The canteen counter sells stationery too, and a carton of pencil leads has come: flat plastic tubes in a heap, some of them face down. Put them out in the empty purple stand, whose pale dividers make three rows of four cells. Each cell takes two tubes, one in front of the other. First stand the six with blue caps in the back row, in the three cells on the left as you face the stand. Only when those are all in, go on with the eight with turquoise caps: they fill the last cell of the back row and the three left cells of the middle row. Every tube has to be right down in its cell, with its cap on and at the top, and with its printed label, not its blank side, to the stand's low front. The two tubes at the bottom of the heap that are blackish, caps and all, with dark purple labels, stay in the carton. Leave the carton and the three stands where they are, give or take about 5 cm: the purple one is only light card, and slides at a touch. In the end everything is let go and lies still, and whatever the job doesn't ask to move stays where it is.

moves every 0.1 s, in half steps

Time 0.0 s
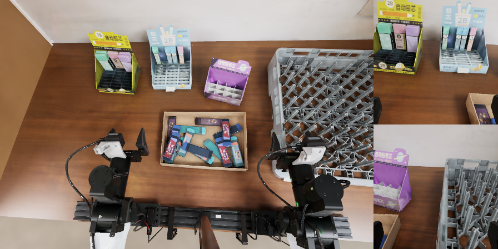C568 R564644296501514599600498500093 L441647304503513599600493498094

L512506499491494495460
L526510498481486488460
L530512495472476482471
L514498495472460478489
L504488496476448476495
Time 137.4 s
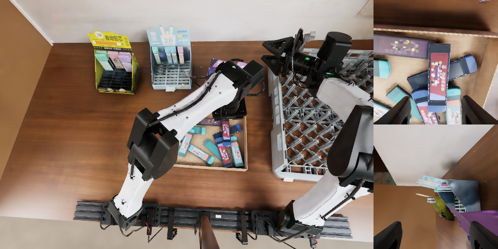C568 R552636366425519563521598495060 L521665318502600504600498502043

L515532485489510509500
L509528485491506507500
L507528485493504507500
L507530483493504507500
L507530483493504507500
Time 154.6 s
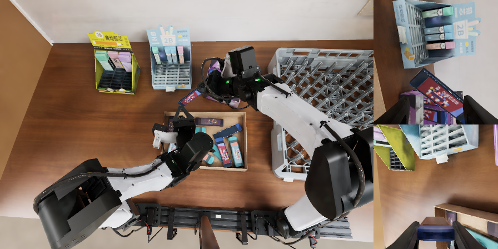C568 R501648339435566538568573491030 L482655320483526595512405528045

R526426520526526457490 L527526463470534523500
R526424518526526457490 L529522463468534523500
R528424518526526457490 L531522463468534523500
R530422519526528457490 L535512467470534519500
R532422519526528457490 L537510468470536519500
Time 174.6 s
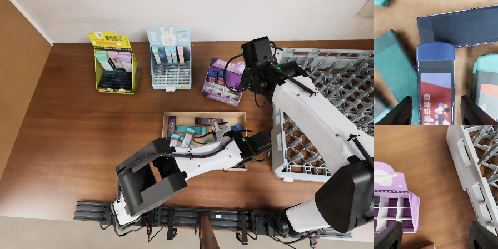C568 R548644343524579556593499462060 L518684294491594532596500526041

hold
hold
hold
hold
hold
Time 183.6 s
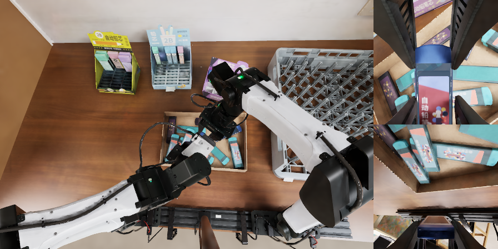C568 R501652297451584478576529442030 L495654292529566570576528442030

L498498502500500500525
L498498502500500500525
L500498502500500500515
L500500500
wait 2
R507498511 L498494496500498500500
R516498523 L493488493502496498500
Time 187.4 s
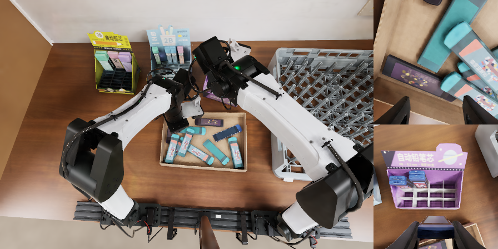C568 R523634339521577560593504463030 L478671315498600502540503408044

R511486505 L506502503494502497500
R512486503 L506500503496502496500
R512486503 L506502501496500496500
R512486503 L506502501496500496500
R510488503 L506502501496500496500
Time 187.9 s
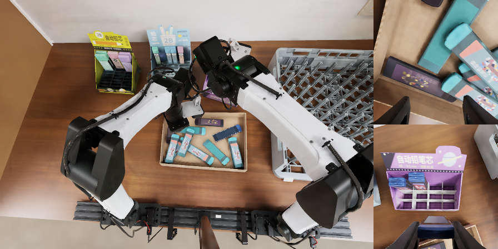C568 R524634339522576561593503463030 L478671315498600501539502408044

R508488501 L506500501
R504490502 L504500500
R502492500
R502492500
R500492500
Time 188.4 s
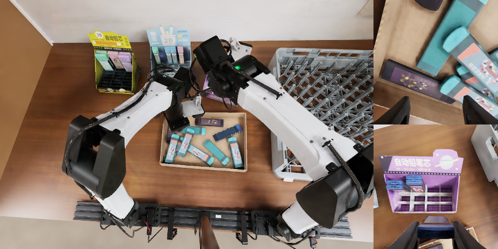C568 R524633339524575561593502462030 L479671315499600500539500408044

R500492500
R500494498
R500494498
R500494498
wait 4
R501512512
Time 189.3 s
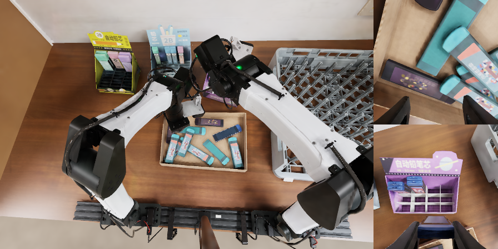C568 R524632339523575562592503462030 L479671315499600500539500408044

R504520524
R512540541
R513562551492498497490
R511584553488496495490
R504594548484494495490
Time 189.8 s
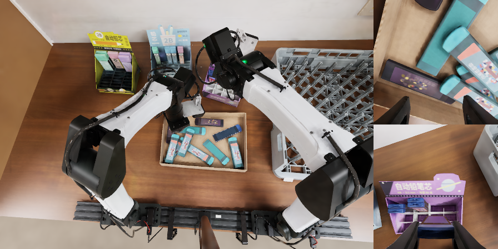C568 R528634349523572566591507460030 L479671315499600500539500408044

R499586538484494495490
R498572526486494497490
R496566524488494497490
R496560522490494499490
R496562518488496497490
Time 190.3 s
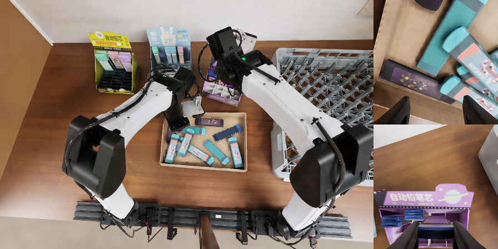C568 R530639354523572566592507461030 L479671315499600500539500408044

R495564514486496497490
R495564514488496497490
R493558517490496499490
R495556516490496499490
R495560512488496499490
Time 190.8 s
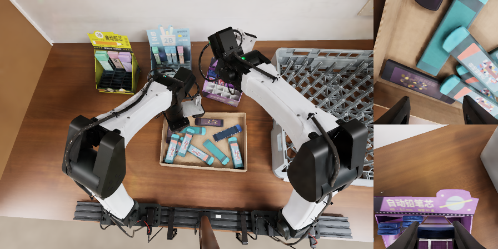C568 R530641357523572566592507461030 L479671315499600500539500408044

R495558509488496499490
R494554505488496497490
R494552503488498497490
R494552503488498497490
R494552503488498497490
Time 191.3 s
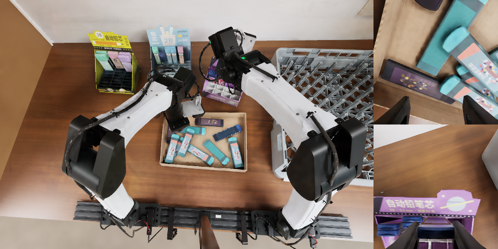C568 R530642357522572566592507462030 L479671315499600500539500408044

R494552503488498497490
R494550503488498499490
R492542501488496501490
R496510498
R500484498
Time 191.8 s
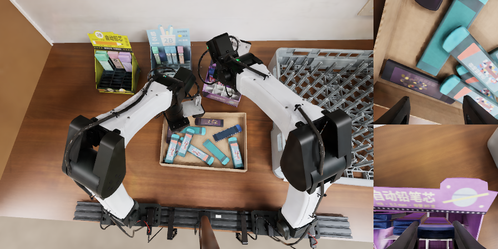C568 R529651358522576561593503463030 L479671315499600500539500408044

R502482500
R504480500
R504480500
R502482500
R500482500
R500482500
R500482500
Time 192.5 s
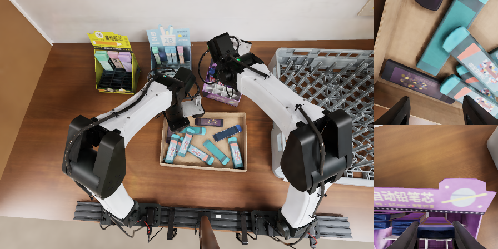C568 R529651358522576561593503463030 L479671315499600500539500408044

R500484500
R500490500
R500496500
hold
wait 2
R500506502500498496490
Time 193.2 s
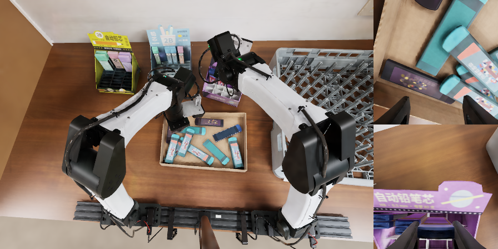C568 R530649358522576562593504463030 L479671315499600500539500408044

R500512502497496494490
R500512500497496494490
R500510500
R500512500
R500510502
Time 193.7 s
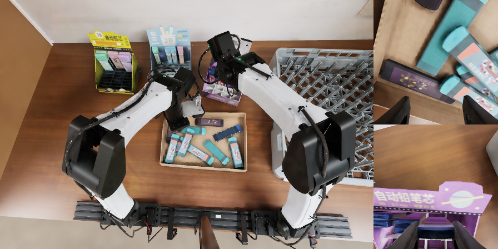C568 R530649358522576562593502465030 L479671315499600500539500408044

R500512500
R500512500
R500510502
R500512500
R500512500
R500512500
R502512500
R502512500
R500512500
R500512498
R500510500
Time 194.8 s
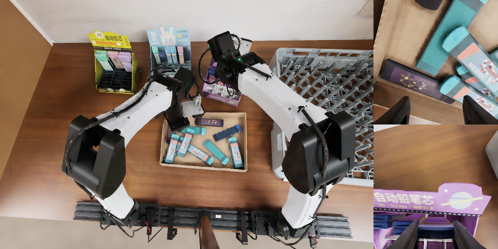C568 R530649358522575562593502464030 L479671315499600500539500408044

R500510500
R500508500
R500506500
R500504500
hold
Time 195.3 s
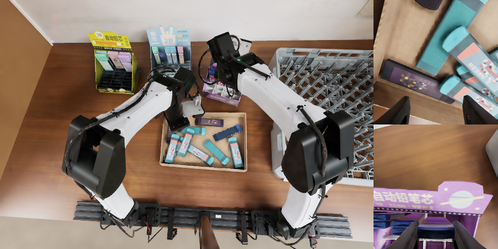C568 R530650358522576561593501464030 L479671315499600500539500408044

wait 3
R498500500500506504490
R500500500503510508490
R500504502501510508490
R500508502500508504490
R498510502
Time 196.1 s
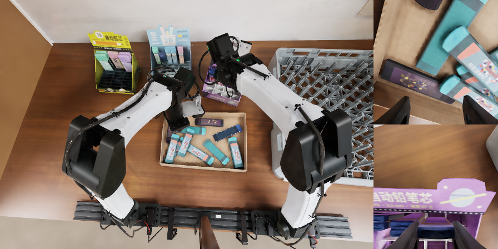C568 R530652358523576560592502462030 L479671315499600500539500408044

R500510502498502500490
R500508502
R500508502498500500490
R500504500
hold
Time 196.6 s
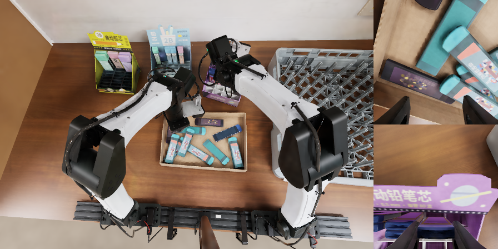C568 R530654358524577559592501462030 L479671315499600500539500408044

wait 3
R498504500
R498510500498500500490
R498514500
R498518502
R500518504
R500518504
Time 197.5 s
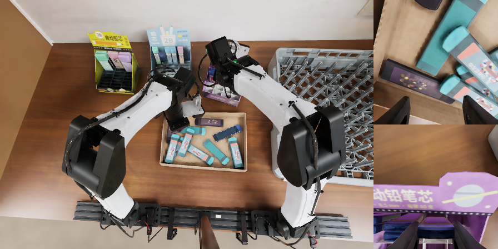C568 R530656358524577559592501462030 L479671315499600500539500408044

R500518504498500498490
R502512504
R502508504
hold
R502496504
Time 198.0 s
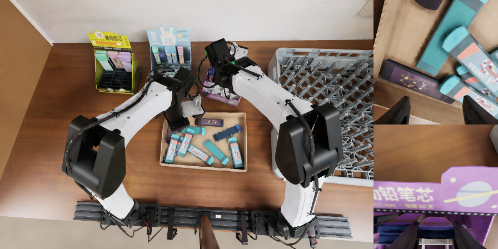C568 R530658358524578558592500462030 L479671315499600500539500408044

R502496504
R502496504
R502496504
R500496504
R500496504
R500496502
R500496502
R500496502
R500496502
R500496502
R500496502
R500496502
R500496502
R500496502
R500496502
R500496502
hold
hold
R498496502
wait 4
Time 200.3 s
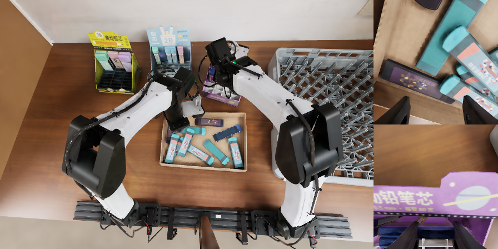C568 R530658359524578558592500462030 L479671315499600500539500408044

R500502498500500500514
R500502498500500500514
R500502498498500500510
hold
hold
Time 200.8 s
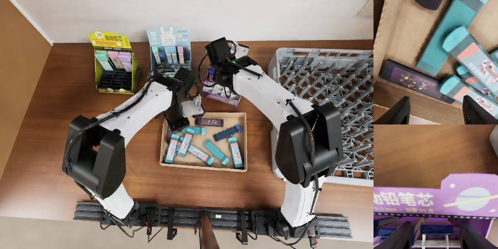C568 R530658359524578558592500462043 L479671315499600500539500408044

hold
R500504498
hold
R493486493500500502500
R489472485502498502500
R485458471504500502500 L510500501
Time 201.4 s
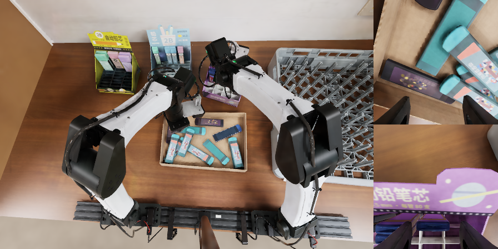C568 R530658358525579556592498462043 L479671315499600500539500408044

R486440461508504503500 L520500500
R505428449509502505517 L532500501
R529422441511500507517 L544500502
R564440448506500503508 L555500505
R579466459 L557498507
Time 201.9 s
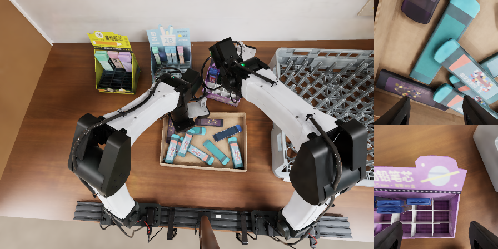C568 R534649350525577558592500461060 L484672315499600499538500408044

R588486472 L553496507
R586494470 L559496507
R579490469498494502500 L565496506
R576484469500492502500 L567498506
R574482471502492502500 L569500506
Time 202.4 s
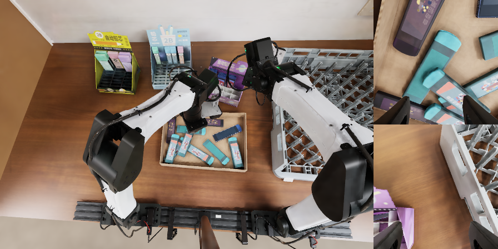C568 R554648347527578556591499458060 L494672315498600499538500408044

R574482471500490502500 L569500506
R572484471500490502500 L569498506
R572484471500490502500 L569498504
R572486469500490504500 L571500504
R570486472502490504500 L571500504
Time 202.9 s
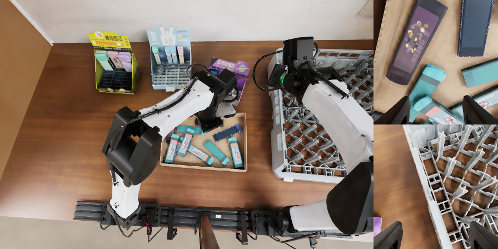C568 R573646344527579556590499457060 L506672315498600500538500408044

R566486472502488504500 L578502501
R558488473502488502500 L581502503
R536490477502488502500 L566502502
R510492483502488502500 L558502501
R491492487502488504500 L552500501
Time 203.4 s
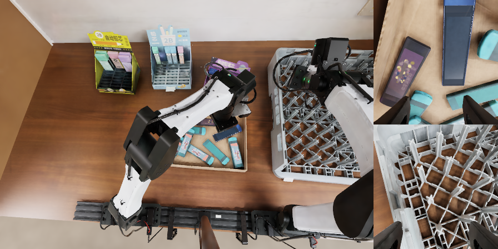C568 R584645341526579556591499458060 L517672315498600500539500408044

R487492487502490504500 L554502501
R489492487504494504500 L548504500
R491492487504496504500 L536504499
R493492487504496504500 L532502499
R493492491 L532502499
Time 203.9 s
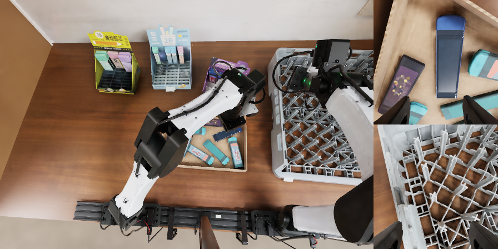C568 R583644340524579557592501461060 L523672315498600500539500408044

R495496494 L534504499
R498502496 L534506497
L532506497
L530504497
L524504498
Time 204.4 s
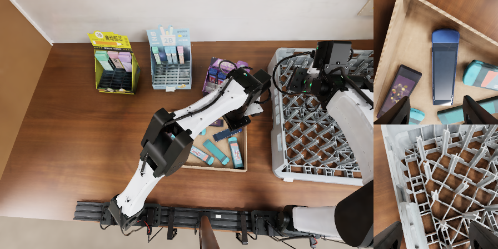C568 R583645340522579558592502462060 L526672315498600500539501408044

L520504496
L516504497
L516504497
L516504497
L516504497
L512504497
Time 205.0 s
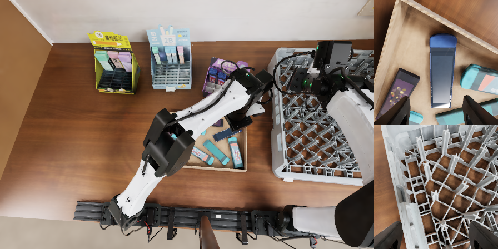C568 R583644340523578558592502462060 L528672315499600500539501408044

L508502497
hold
hold
hold
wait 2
L488506495
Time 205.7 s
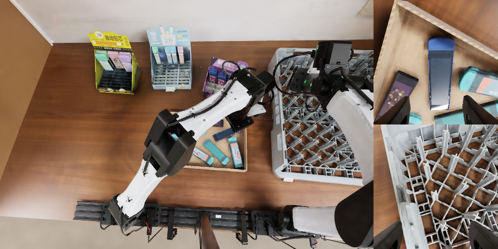C568 R583644340523578558592502462060 L528672315499600500540501408044

L477510492500500498500
L460518482500500498500
L456502480501502494500
L462480481505502489500
L473472490505502488500
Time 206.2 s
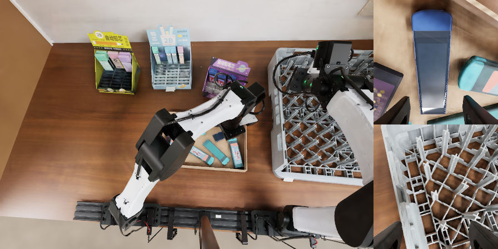C568 R583644340523578558592502462060 L523680310497600498539500408044

L480482498505502491500
L484492501503502492500
L486498501503502494500
L486494501501502494500
L488490503503502494500
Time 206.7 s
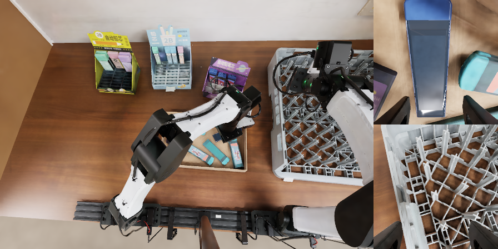C568 R583644340523578558592502462060 L521683309498600499539500408044

L488492505503502494500
L488492503503502494500
L490486505503502494500
L490482505503502494500
L493478507503502494500
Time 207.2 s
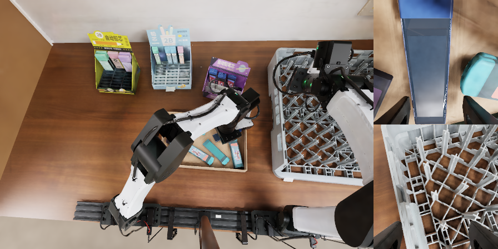C568 R583644340523578558592502462060 L521685309498600499539500408044

L491478507503502494500
L493478507503502494500
L493478507503502494500
L495480507503502494500
L498486504
L498494500
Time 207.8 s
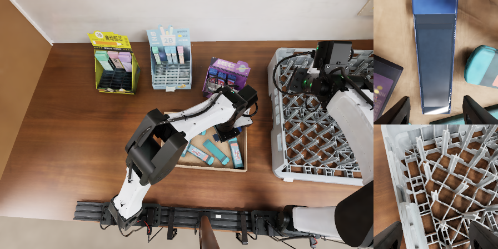C568 R583644340523578558592502462060 L520682310501600501538500408044

hold
hold
hold
hold
L502506500
L504512500502500504500
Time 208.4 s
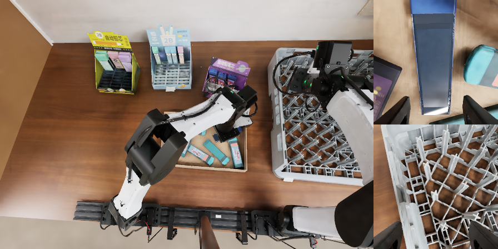C568 R583644340523578558592502462060 L520682310501600501538500407044

L504516498503500506500
L502516498503500506500
L500522502503496506500
L496526502501494508500
L494528501501494508500
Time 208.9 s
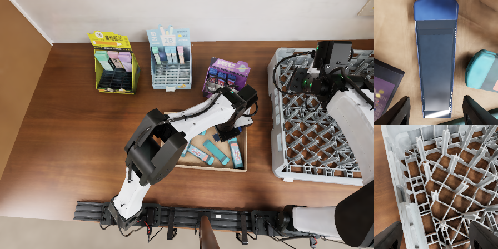C568 R583644340523578558592502462060 L520682310502600502538501408044

L496532498499496508500
L497538494497500508500
L497538492495500509500
L495534492495500509500
L495530494497500508500
L495530494497500508500
L495530494497500508500
L495530494497500508500
L495532494497500508500
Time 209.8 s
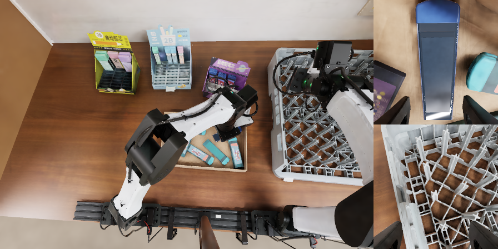C568 R583644340523578558592502462060 L521683311503600502538501408044

L495530494497500508500
L495528494497498508500
L498518496
L500506498
hold
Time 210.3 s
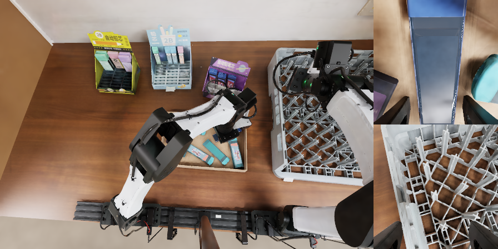C568 R583644340523578558592502462060 L520687310499600500539500408044

L504498500
L504496500
L504498500
L502498502
L502498502
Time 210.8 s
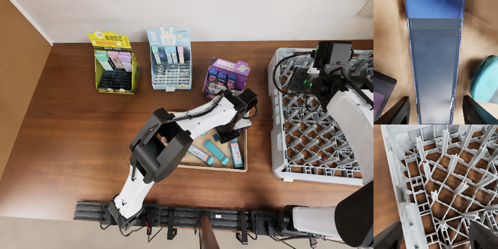C568 R583644340523578558592502462060 L520687310499600500539501408044

L502498502
L502498504
L502498502
hold
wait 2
R475498492498486504500 L500498500500502500479
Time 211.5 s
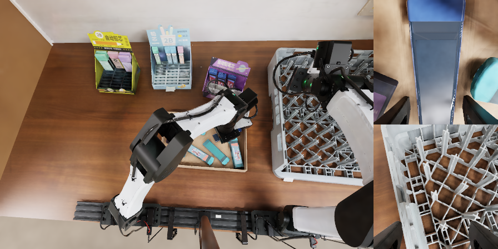C568 R583644340523578558592502462060 L520686310499600501539501408039

R450498484497472508500 L500498500500502500479
R428494478495458514500 L500498502500500498490
R414494478496450518500 L500498502500500498493
R404494481496444520500 L502480504502502498493
R396496479496442522500 L505462506504502498493
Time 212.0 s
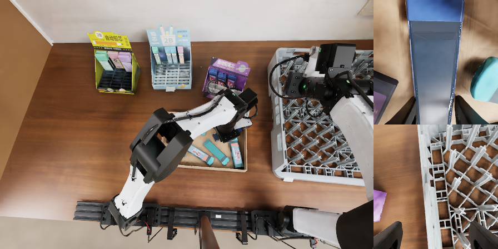C568 R573642335505581559598508481060 L520686310499600500539501408030

R394496478496440522500 L499442506
R391494476496440522500 L492426505504500496490
R391492474498440522500 L480426496501500486490
R391488474498440524500 L477426494501500472490
R391484472498438524500 L469430489498500460490
